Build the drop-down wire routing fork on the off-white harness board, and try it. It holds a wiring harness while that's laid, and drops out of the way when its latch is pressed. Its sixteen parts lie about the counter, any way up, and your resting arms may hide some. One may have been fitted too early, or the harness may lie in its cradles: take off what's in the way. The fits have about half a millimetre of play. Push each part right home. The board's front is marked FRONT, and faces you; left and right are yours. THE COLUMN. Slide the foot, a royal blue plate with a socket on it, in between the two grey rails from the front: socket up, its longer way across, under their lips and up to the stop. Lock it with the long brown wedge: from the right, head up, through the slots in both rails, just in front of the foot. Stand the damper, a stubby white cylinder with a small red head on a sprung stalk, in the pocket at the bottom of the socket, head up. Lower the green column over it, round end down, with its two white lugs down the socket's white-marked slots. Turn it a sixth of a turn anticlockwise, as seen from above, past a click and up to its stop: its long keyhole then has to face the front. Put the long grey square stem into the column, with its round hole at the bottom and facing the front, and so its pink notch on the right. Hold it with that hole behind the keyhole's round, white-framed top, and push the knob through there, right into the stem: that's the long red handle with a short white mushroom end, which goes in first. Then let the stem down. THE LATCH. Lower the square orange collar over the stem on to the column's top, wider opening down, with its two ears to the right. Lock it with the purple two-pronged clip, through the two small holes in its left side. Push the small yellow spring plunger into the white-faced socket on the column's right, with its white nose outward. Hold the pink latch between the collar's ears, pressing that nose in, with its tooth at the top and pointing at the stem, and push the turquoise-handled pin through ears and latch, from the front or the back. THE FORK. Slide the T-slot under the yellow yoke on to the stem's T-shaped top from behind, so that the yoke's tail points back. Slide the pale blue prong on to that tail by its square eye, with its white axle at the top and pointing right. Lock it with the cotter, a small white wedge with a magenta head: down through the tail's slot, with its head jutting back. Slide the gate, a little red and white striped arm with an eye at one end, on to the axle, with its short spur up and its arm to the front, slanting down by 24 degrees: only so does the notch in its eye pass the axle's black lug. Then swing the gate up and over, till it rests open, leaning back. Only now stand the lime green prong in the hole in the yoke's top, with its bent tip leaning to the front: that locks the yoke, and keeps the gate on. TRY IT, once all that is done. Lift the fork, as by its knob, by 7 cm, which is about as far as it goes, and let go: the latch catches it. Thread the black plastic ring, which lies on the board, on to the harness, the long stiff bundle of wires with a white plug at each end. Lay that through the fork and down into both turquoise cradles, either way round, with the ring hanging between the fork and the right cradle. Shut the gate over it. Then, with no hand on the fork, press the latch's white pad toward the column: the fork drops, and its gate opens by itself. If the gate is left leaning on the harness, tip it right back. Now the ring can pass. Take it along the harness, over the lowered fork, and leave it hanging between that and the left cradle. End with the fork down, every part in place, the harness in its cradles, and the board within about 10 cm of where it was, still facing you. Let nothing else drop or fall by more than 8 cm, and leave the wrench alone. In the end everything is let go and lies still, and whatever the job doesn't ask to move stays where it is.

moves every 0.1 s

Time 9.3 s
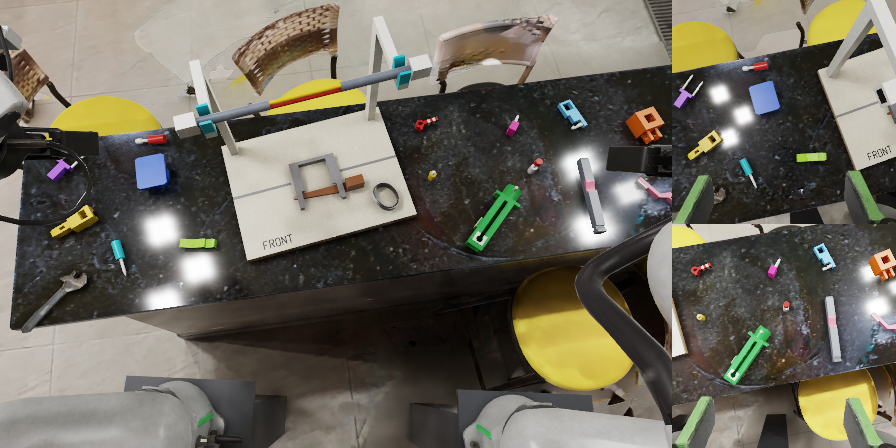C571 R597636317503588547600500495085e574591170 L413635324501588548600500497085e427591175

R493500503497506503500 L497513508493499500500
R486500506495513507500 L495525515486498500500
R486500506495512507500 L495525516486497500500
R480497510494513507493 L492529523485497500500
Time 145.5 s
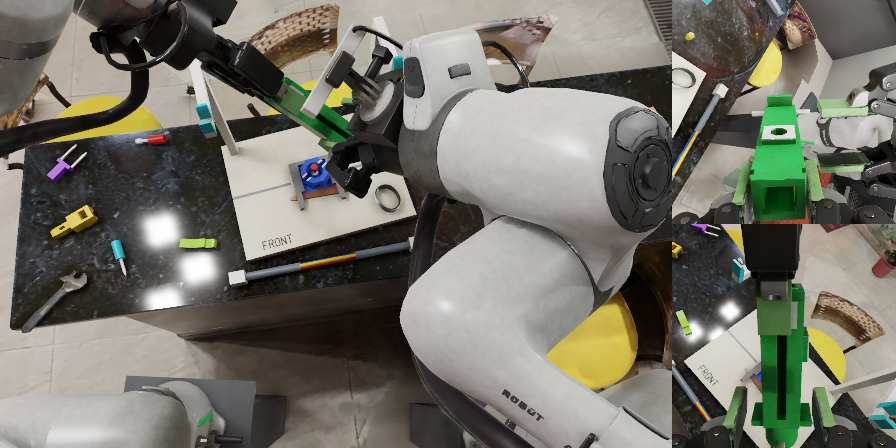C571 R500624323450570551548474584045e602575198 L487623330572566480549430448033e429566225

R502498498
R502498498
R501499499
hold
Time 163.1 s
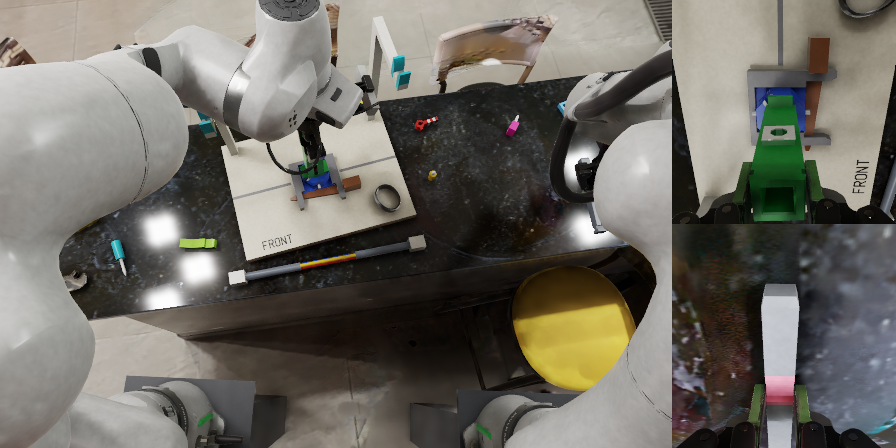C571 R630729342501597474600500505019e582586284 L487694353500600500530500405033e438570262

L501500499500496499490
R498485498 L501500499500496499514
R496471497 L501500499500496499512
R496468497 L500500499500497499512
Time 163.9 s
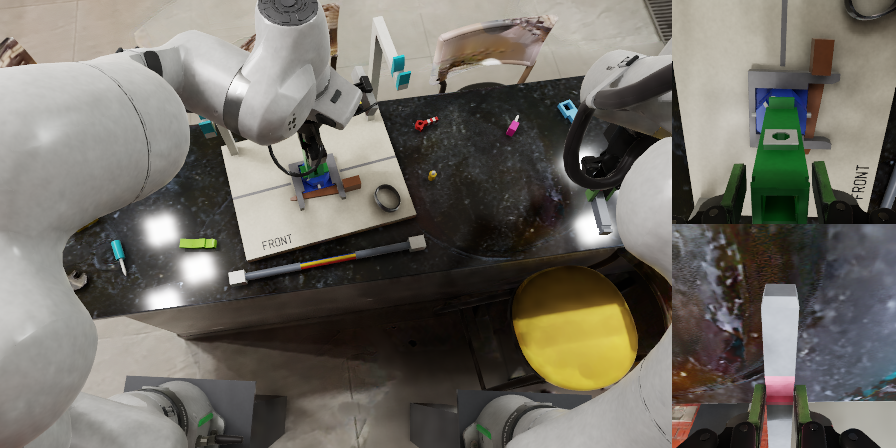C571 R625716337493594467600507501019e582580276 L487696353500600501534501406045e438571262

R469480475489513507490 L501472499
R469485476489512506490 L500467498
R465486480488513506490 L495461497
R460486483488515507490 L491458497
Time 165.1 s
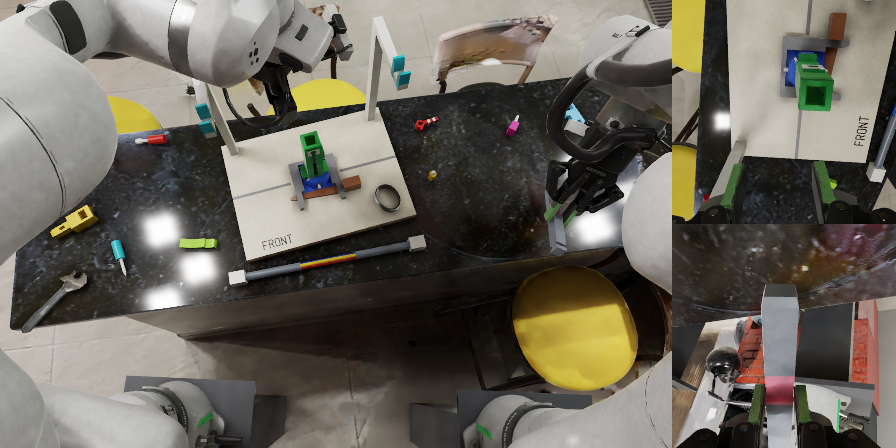C571 R596702320463574444592520466019e580578273 L476667359500600503536503407045e433567250

R467487510491511503490 L473469504498504502500
R465487512490511503490 L470469505498504503500
R462487514489512504490 L467469505498505504500
R457485515488513505490 L463466507498505505500
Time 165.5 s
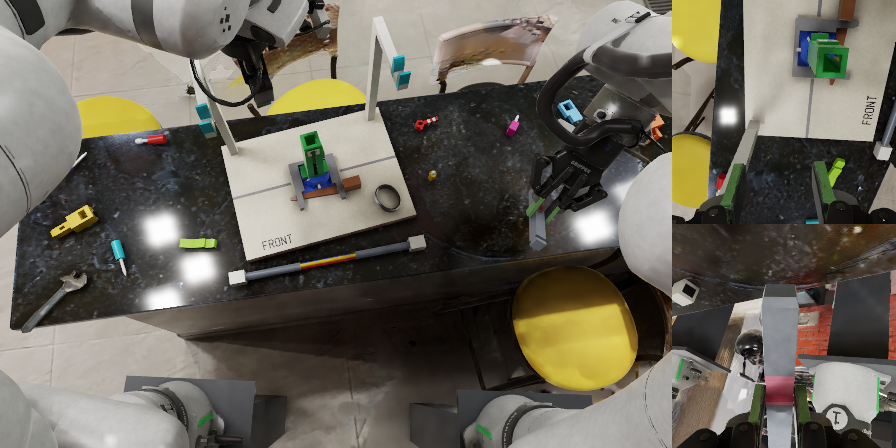C571 R585696320453567442587521455019e580578273 L468659361498600503535503406045e431566248

R465490515490511504490 L468471506498505505500
R464490516490511504490 L465474505498505505500
R461489517489511505490 L461477505497505506500
R456486519487512506490 L456478506497505506500
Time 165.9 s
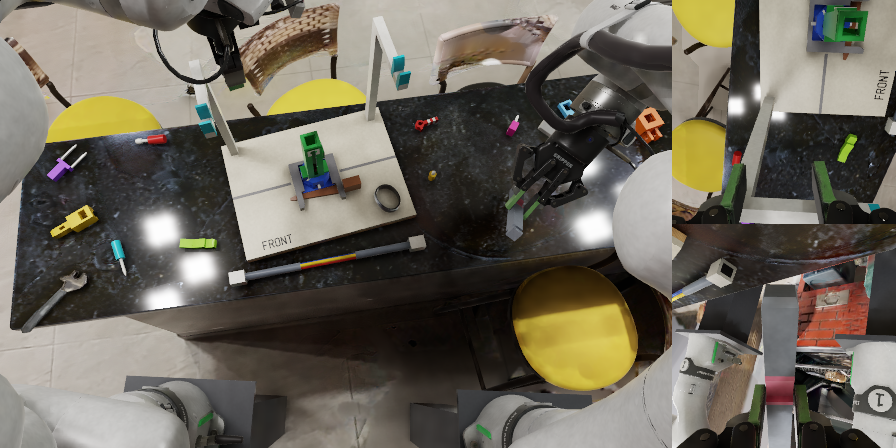C571 R574691321444558441581522445019e579579274 L458652364495600503533505406045e430566248

R465490518489510504490 L464482504497505505500
R465491519489510504490e501511516 L461487503498505505500
R462489520488511505490 L458491503498506506500
R457486521486513507490 L451492503497506506500
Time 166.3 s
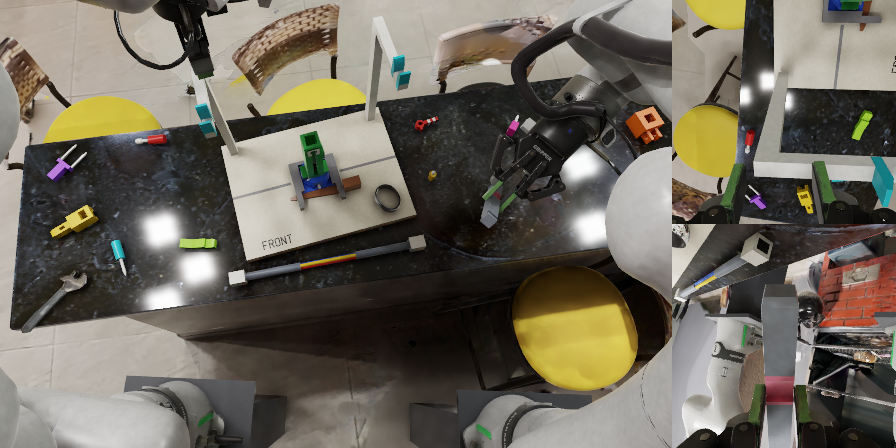C571 R563687323436549441575521437019e578579275 L448650367491600504531506405045e429566248

R469491519489510505490 L462493500497505505500
R470491520489510506490 L461498499497505505500
R468490522488511507490 L459502499497505505500
R463487524487513509490 L454507500497506505500
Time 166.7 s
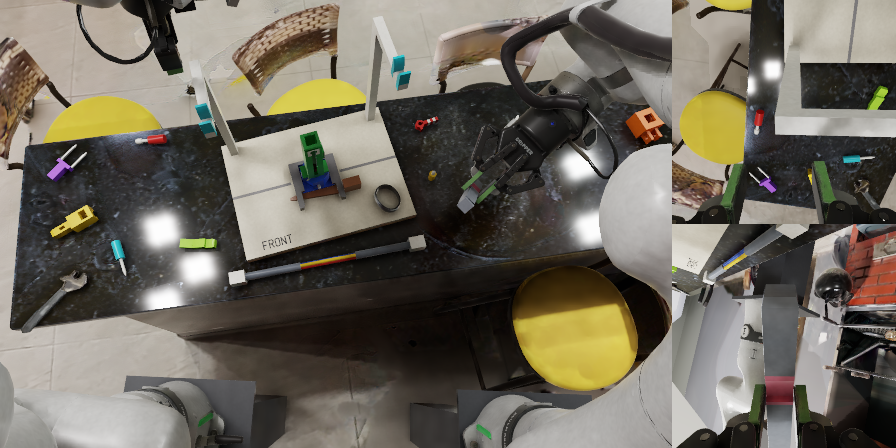C571 R553682326428540443567520429019e578580277 L436650368488599504529507405045e428566248

R471492521489510507490 L462507499497505504500
R471492522489510507490 L462513499497505504500
R469491524488510508490 L461518501498506504500
R465488526486511509490 L457523502499506504500
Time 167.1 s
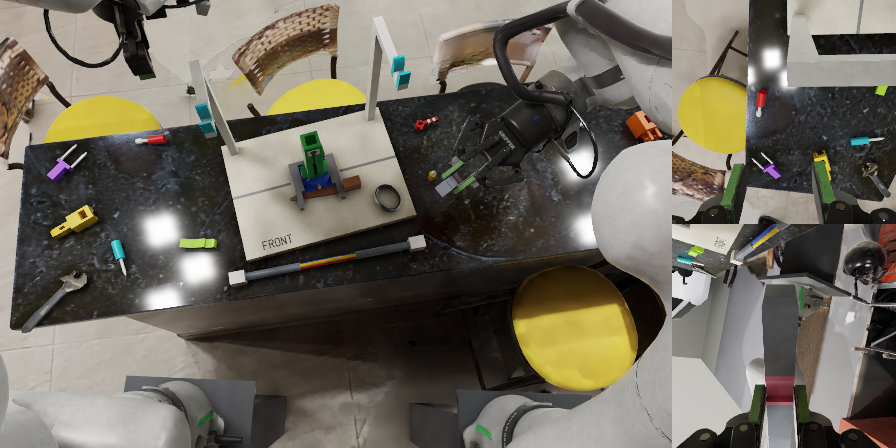C571 R544678329421529447559519422019e577582278 L425653368485599502527506404045e427566249

R471491524488509507490 L464520502499506503500
R471492525488509508490 L464522502499506503500
R470491526487509509490 L463524502499506503500
R467489529486510511490 L460527502498506503500
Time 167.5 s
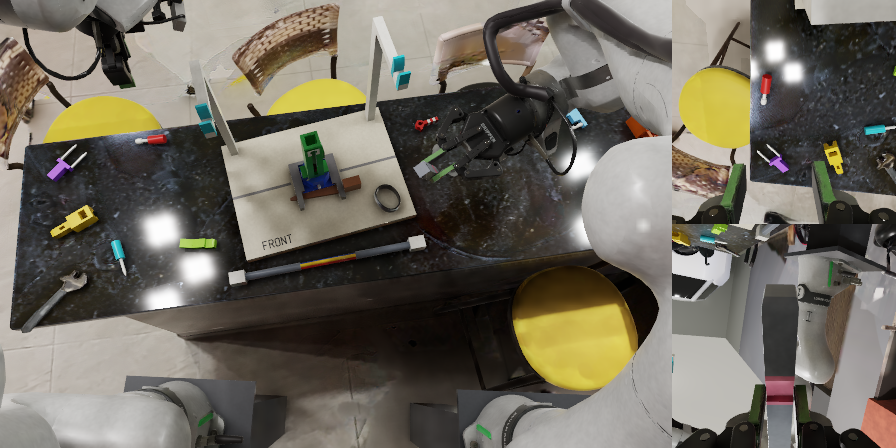C571 R535674332415518451552516416019e577583280 L415660369484599502525506403045e426567251

R473492526488508509490 L466523502498506502500
R473493528488508509490 L468526503498506502500
R471491530488509510490 L468530504498507502500
R467489533487509511490 L466535505498508502500
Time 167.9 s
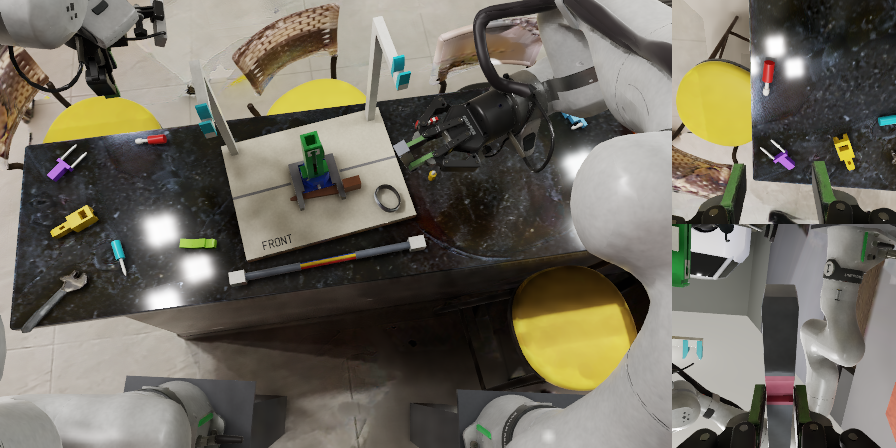C571 R526671337410506456544513411019e576585283 L406667370483599502522506403045e424567254

R474492529488508510490 L471529504498507502500
R474493529488507510490 L476533505498507502500
R473493530488507511490 L482537506498508501500
R470491532487507512490 L484543507498508501500
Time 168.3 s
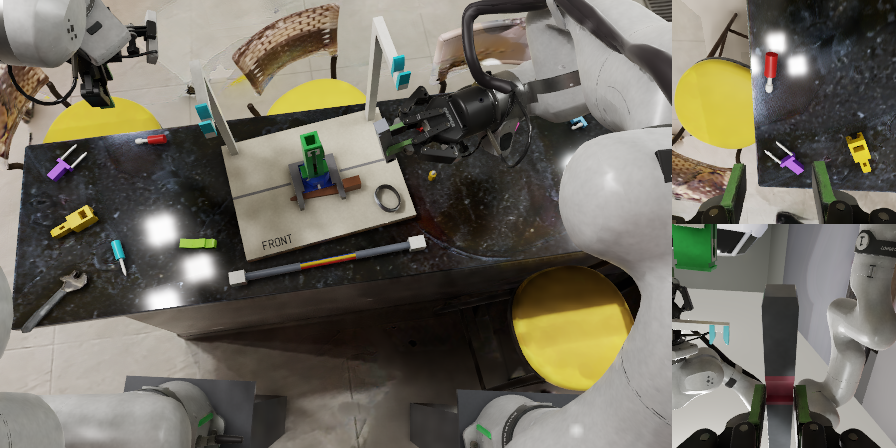C571 R518667342408495462537510408019e574588285 L400677371483598502518505402045e423569259

R476494528489506510490 L486536505497507500500
R474495527488506510490 L493537506497507500500
R472494528488506512490 L500539508498508499500
R469493528487506513490 L505540509498508499500
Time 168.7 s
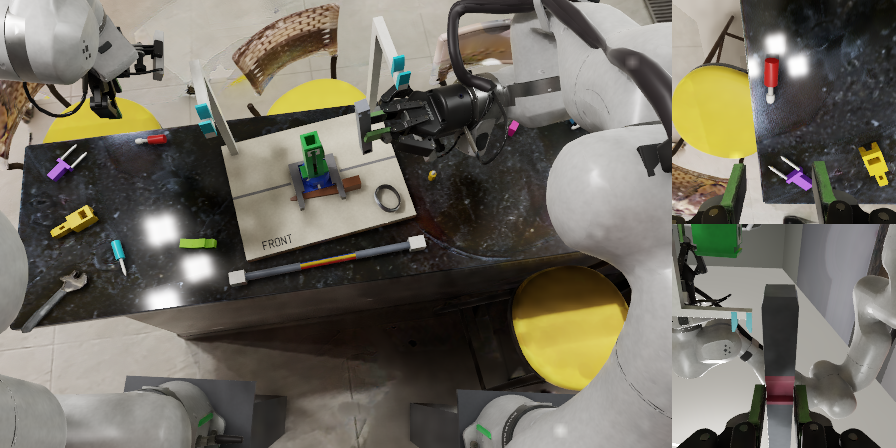C571 R509664346407483468531507405019e573590287 L399689373483599501514504401045e423571266

R466494527489504510490 L509544509497508498500
R464496525491503507490 L513546509497508497500
R474498522493502505490e500514512 L511534508498507497500
R473500520494502502490e499511510 L510532508498506497500
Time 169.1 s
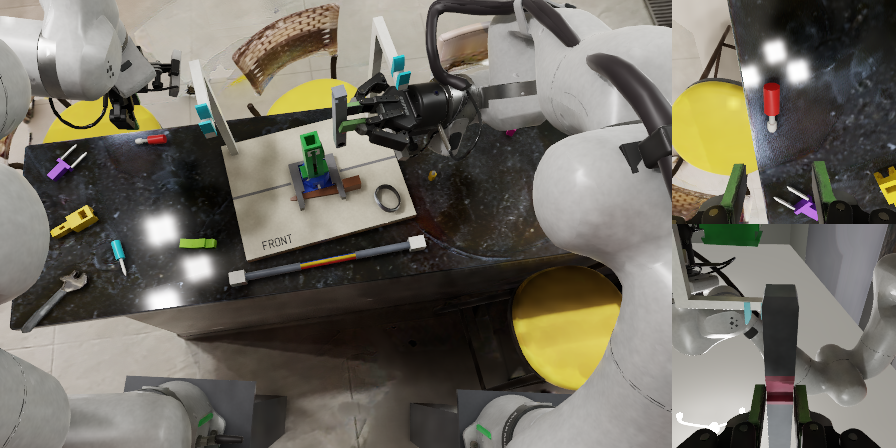C571 R500661348408475470530504405019e571592289 L402701374485599500509502400045e423575274

R473502520495502501490 L508529508498506497500
R474503520495503500490 L507527508498506497500
R480504520495503500490 L505520508499505498500
R484507518495503500490 L504518508499504498500
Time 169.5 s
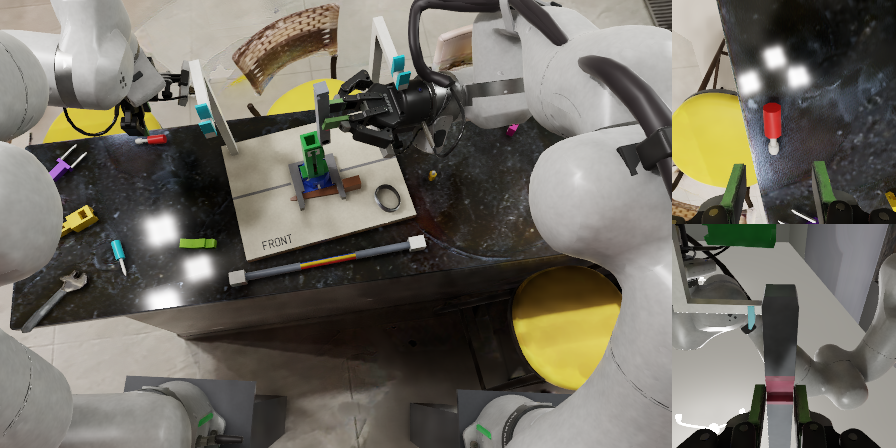C571 R494660349408474469530505405019e570592289 L404708375486599500507501400045e423577278

R486509517495503500490 L502516507499503499500
R486510516495503500490 L502515506499503499500
R486510516495503500490 L501514505499503499500
R487510516495503500490 L501513505499503499500
